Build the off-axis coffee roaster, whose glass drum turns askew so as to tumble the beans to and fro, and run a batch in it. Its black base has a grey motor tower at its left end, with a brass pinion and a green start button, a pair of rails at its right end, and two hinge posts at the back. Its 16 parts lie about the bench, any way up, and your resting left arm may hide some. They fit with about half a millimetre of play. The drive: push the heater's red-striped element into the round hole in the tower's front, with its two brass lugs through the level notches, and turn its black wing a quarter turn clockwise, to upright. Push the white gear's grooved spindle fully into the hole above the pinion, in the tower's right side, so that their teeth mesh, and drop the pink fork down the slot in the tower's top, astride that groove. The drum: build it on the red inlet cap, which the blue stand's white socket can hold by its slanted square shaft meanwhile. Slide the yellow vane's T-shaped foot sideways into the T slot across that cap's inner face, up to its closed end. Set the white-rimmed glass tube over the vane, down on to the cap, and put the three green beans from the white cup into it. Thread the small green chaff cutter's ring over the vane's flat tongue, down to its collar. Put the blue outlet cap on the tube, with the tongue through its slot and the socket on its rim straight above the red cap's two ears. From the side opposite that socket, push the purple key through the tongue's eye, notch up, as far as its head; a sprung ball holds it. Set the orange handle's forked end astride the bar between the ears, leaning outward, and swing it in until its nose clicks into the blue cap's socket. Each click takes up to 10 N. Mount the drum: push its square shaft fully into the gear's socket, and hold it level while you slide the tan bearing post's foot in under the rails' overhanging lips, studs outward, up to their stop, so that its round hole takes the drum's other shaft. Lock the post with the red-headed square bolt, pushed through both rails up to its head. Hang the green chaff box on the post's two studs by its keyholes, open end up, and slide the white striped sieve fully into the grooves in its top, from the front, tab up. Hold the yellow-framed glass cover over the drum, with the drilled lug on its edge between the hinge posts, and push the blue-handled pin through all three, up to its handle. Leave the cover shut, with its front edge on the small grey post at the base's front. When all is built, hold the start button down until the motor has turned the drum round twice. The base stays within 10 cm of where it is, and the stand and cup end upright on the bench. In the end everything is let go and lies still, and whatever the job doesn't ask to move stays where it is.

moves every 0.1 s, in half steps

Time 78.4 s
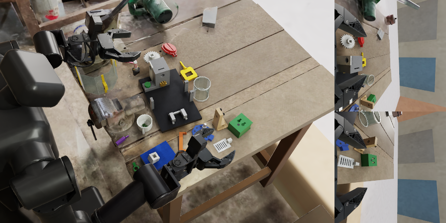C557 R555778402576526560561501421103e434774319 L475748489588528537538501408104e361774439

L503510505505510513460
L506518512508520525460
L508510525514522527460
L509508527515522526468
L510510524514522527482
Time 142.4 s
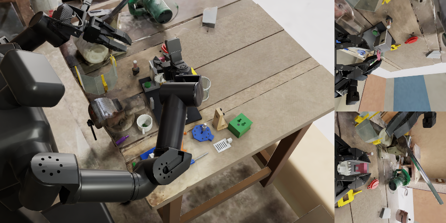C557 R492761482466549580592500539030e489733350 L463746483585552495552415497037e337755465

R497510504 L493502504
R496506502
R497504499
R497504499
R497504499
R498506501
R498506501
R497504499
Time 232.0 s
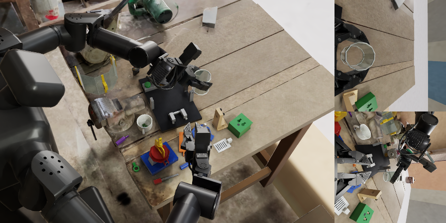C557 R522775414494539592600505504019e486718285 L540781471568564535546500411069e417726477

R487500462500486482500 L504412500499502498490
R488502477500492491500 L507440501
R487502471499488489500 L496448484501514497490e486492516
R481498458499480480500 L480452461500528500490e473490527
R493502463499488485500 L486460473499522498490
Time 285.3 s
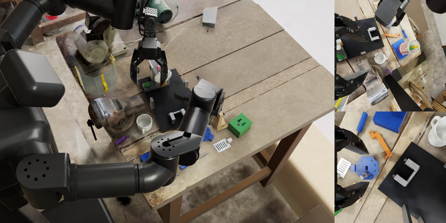C557 R534802420500600500552500586079e497712346 L482760445495591459400494499084e402698493

R498516501
R498510501
R500504500500500500460
R501500502500500500460
R500500500500500500460
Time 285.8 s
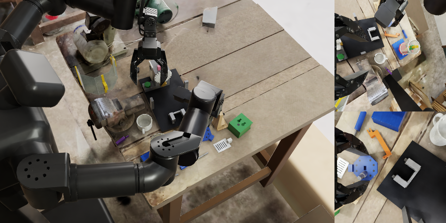C557 R534803420500600500551500586072e497713347 L482760445495591459400494499084e402698493

R500500500500500500460
R500500500500500500460
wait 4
R500484500
R500466500
R495440498
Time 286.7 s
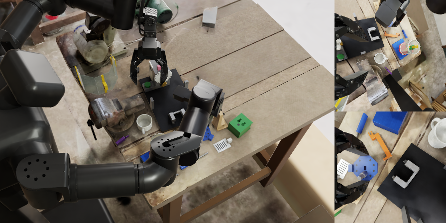C557 R533800419500600499551501586072e498710345 L482760445495591459400494499084e402698493

R489424496502504499490
R472410485502510499490
R457404472502516499490
R448402468503516501490
R445402467503516501490
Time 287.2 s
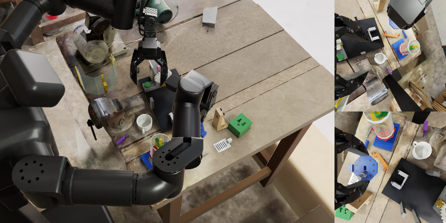C557 R524782413499600498561502580072e501701334 L482760445495591459400494499084e402698493

R441408463502518499490
R437412460502518499490
R441432463503516501490
R448446468503516501490
R448456468500516500490
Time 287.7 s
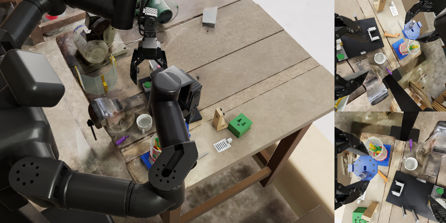C557 R508764401497600499575503567072e501692323 L482760445495591459400494499084e402698493

R470470484502508499490
R472478485502506499490
R468480476500510500490
R465480480500510500490
R474482484502508499490
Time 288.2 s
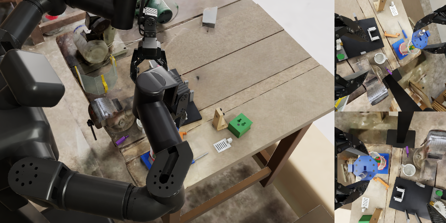C557 R499759396496600498580504560072e500690320 L482760445495591459400494499084e402698493

R478484488502506499490
R487488493
R491498496
R491504496502504499490
R489506496
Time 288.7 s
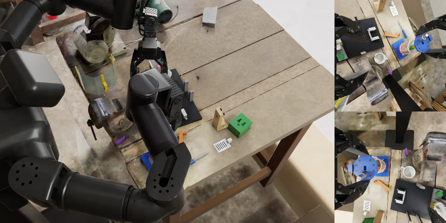C557 R496759393497600499582503557072e500691318 L482760445495591459400494499084e402698493

R489508496
R491508496501502502490
R490508494e499494498
R495502498e498488501
R503494501
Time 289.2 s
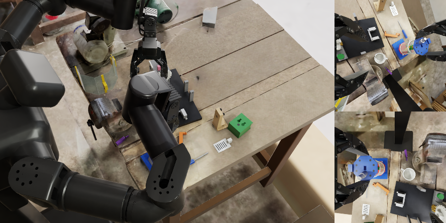C557 R494761392495600499583504556072e500691318 L482760445495591459400494499084e402698493

R503496501
hold
hold
R501500502502502499490
R501502502
R498504501
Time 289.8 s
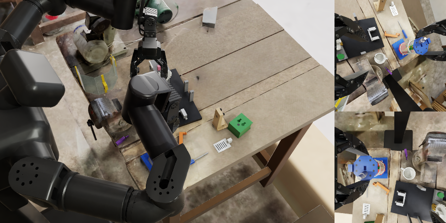C557 R494762392496600500583503556072e500691318 L482760445495591459400494499084e402698493

R500504500
R500502500
R500502500
hold
R499500503e499488503
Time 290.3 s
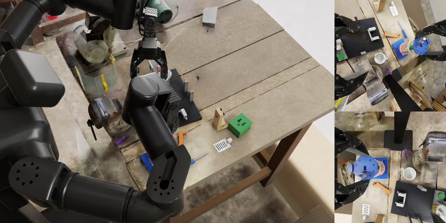C557 R494763392496600500583504555072e500692318 L482760445495591459400494499084e402698493

R499500503e499486503
R504498504
R504500503
R502500499
R500500500
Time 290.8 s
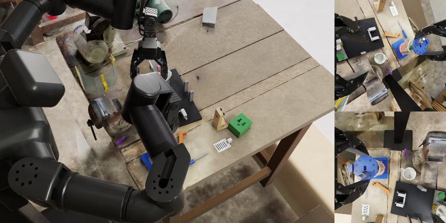C557 R494763392496600500583503555072e500690318 L482760445495591459400494499084e402698493

R501502502
hold
Re499490503
Re499488503
R504496503
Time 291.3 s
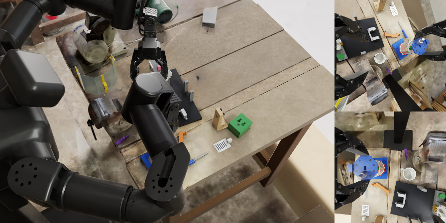C557 R494764392496600500583504555072e500689318 L482760445495591459400494499084e402698493

hold
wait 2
R500504500
R500510500
R497516499
R497518499
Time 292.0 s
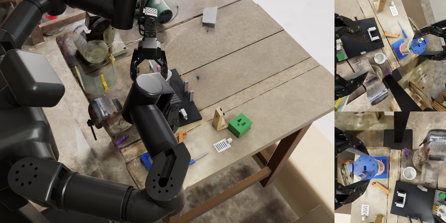C557 R494765393496600500583503555072e500690318 L482760445495591459400494499084e402698493

R497514499
R497512499
R499514498e499492503
R499510498e499488503
R504500500
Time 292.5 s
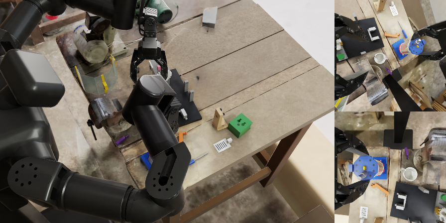C557 R494768392496600500583503555072e500690318 L482760445495591459400494499084e402698493

R500500500
R498502501
R498502501
R500504500
Re498484501
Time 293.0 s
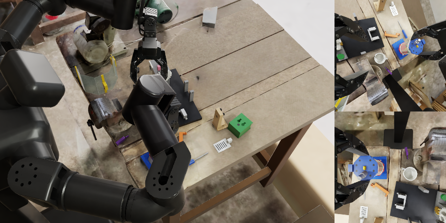C557 R494768392496600500583503556072e500690318 L482760445495591459400494499084e402698493

Re498480501
R504500500
hold
hold
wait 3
R500500500500502500490
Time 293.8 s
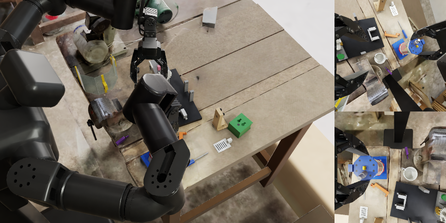C557 R494769392496600500583503555072e500687318 L482760445495591459400494499084e402698493

R500496500
R501496502
hold
Re497484504
R499498503e497482504
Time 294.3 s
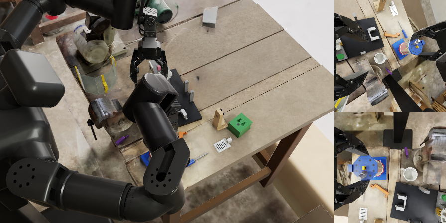C557 R493769392495600500584504555072e499687319 L482760445495591459400494499084e402698493

R505498502
hold
hold
R503500501
Re496484502
R500502500e497482504
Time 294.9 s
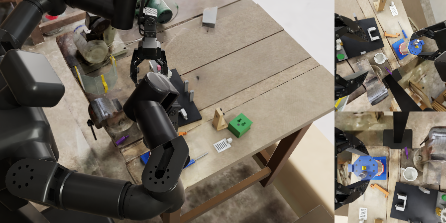C557 R494770393496600500584503555072e499685319 L482760445495591459400494499084e402698493

R504498500
hold
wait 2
R500502500
R500506500
R500506500
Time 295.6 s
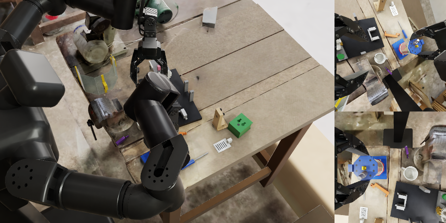C557 R494770393496600500584503555072e499684319 L482760445495591459400494499084e402698493

R500504500
hold
hold
R500502500500500500516
R500502500500500500516
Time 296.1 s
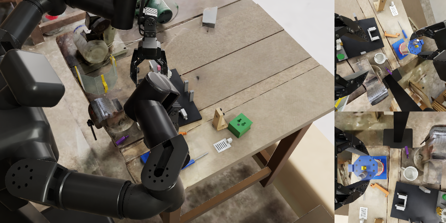C557 R494770393496600500584503555077e499684319 L482760445495591459400494499084e402698493

R500502500500500500515
R497502499499500503507
hold
hold
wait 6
R502482499
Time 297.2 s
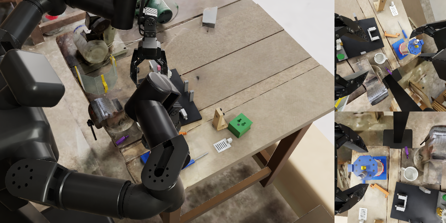C557 R494770392495600500584504555088e499683319 L482760445495591459400494499084e402698493

R502466499
R497454508502490499500
R490454512502480499500
R481476512502470499500
R473498514503464501500
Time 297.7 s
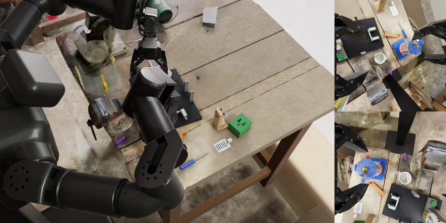C557 R491762395494600500573504568088e497678318 L482760445495591459400494499084e402698493

R468512512502462504460
R470514511500464504460
R469516509499464503460
R468516512501462502470
R468516512500462504483
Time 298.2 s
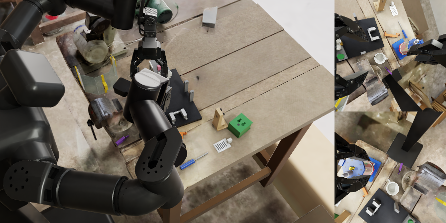C557 R483766399492600499545505589038e497678320 L482760445495591459400494499084e402698493

R468516512500462504491
R471518513500462504500
R469520514500462504500
R469522514500464504500
R468524512500464504500
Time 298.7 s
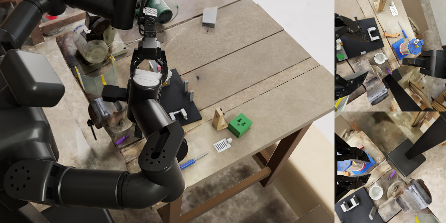C557 R476770402489599496514505599032e498679324 L482760445495591459400494499084e402698493

R468528512502464504500
R468530512502464504500
R467532514500462504500
R469532514500462504500e505534536
R469534514500464504500e505536536
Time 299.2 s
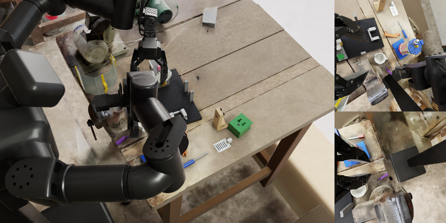C557 R467778406489599493476504597032e499685333 L482760445495591459400494499084e402698493

R463532516501464506500
R466530517500462504500
R468530516500462504500
R467534514500462504500
R469532514502466504500
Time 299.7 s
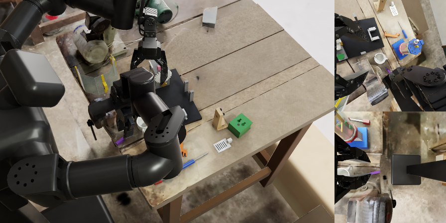C557 R459785410488599490444502583032e498691343 L482760445495591459400494499084e402698493

R479520508502480504500
R487520505499488503500
R490524503501490502500
R487524502501492502500e500526509
R491518500498494501500e500526504
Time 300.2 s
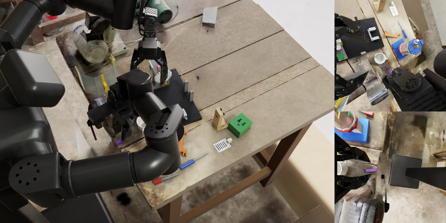C557 R456791410488599488435501576032e498695348 L482760445495591459400494499084e402698493

R490514503499494503500
R491512505
R491512505501496502500
R492512502501494502500
R494510501
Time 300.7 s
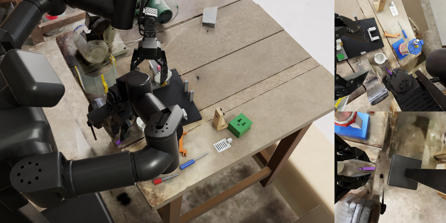C557 R455794411488599488432501573032e497698350 L482760445495591459400494499084e402698493

R498506501
hold
hold
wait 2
R495512498
R494524496
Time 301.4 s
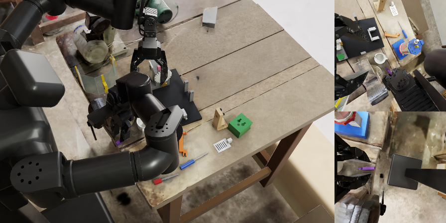C557 R454796411488599488431500573032e497700350 L482760445495591459400494499084e402698493

R492526493
R493520495
R495512498
R495512498e502522495
R497514499e501524493
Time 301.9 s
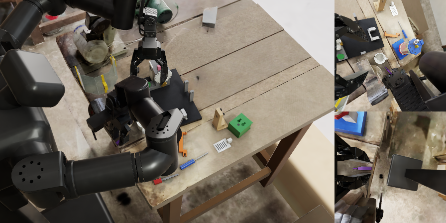C557 R453801410488599488431501572032e497703350 L482760445495591459400494499084e402698493

R496512500
R498512501
R498510501
R500504500500500500467
R500500500500498500467
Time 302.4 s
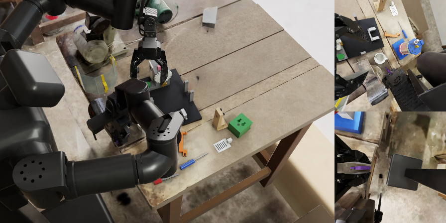C557 R453803410488598488431500573016e497705350 L482760445495591459400494499084e402698493

R500500500502498499478
R501500502502500499491
R500500500500502500491
R500500500500502500491
hold
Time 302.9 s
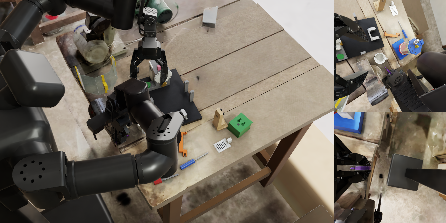C557 R453803410488599488431500572010e497705350 L482760445495591459400494499084e402698493

hold
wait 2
R500484500 L472500507491492509500
R500468500 L443500515483484520500
R506444504500506500491 L430502522479480524500
R512428505502514499491 L431504519478480522500
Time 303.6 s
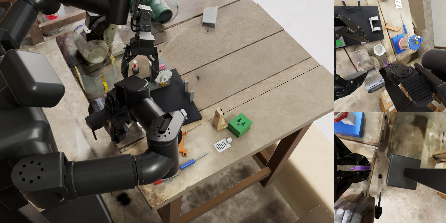C557 R453796409487598487434501575010e498702348 L472760447489584447402481490084e396699495

R522426507502524499491 L460504514487488513500
R525430505502532499491e511478454 L486504507497496504500
R529438503502536499491e510484453
R523442502501538502491
R526442503500538500491
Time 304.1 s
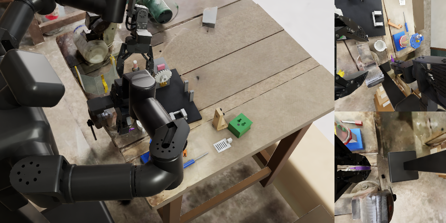C557 R458780409483598491460501592010e500696337 L468760449488582444404477487084e392700497

R526442503502536499491
R526442503502536499491
R528442502502536499491
R526442503502536499491
R525442501500536500491
